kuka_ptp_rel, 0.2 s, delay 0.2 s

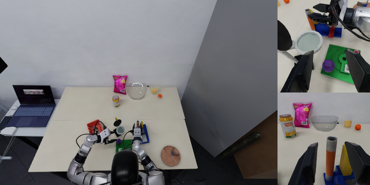R joints -27 -6 29 -1 13 13 -38, 399 -53 124, 100 -1 1, -1 -100 2, 41. L joints -28 62 2 -23 -42 46 -56, 287 105 173, 33 -81 -48, -94 -34 -7, 48. Camera -107 -39 1089, 65 -2 -76, -2 -100 2

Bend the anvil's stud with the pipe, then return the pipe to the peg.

R: PTP_REL {A1 -1.01, A2 0.14, A3 -0.45, A4 1.75, A5 0.16, A6 -0.69, A7 0.48}
R: GRIP(41.6)
L: GRIP(48.3)
